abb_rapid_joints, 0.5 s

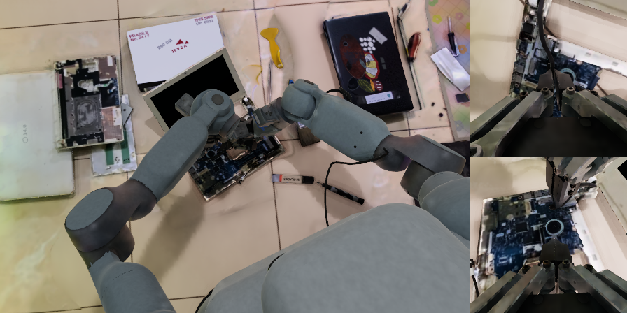R joints -49 70 -9 57 -9 9 -52, 370 -1 24, 4 74 -67, 100 -6 0, 0. L joints 17 -78 59 -64 -138 4 -76, 380 46 41, -7 18 -98, 41 -89 -19, 4. Camera 138 70 1356, 15 -7 -99, -44 -90 0
T_ROB_R: MoveAbsJ [-48.9,70.2,-8.5,57.0,-9.4,9.4,-52.4], vmax, fine, tool0;
T_ROB_R: g_MoveTo 0.0;
T_ROB_L: MoveAbsJ [17.1,-78.3,58.9,-63.7,-138.5,3.7,-75.8], vmax, fine, tool0;
T_ROB_L: g_MoveTo 3.6;

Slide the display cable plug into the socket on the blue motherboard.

T_ROB_R: MoveAbsJ [-48.2,70.5,-8.7,54.8,-9.6,11.0,-52.1], vmax, fine, tool0;
T_ROB_L: MoveAbsJ [15.5,-76.7,67.7,-69.9,-132.4,6.9,-73.8], vmax, fine, tool0;
T_ROB_L: g_MoveTo 0.0;
